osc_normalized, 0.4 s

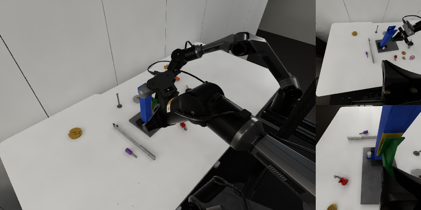R 418 49 91, -3 71 -70, 100 3 -1, 14. L 222 257 292, 65 -9 -76, -11 -99 3, 0. Camera -30 517 686, 50 -52 -69, -72 -69 0

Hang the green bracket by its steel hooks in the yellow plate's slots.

[0.002, 0.044, 0.002, 0.000, 0.000, 0.000, 1.00, 0.000, 0.000, 0.000, 0.000, 0.000, 0.000, 1.00]
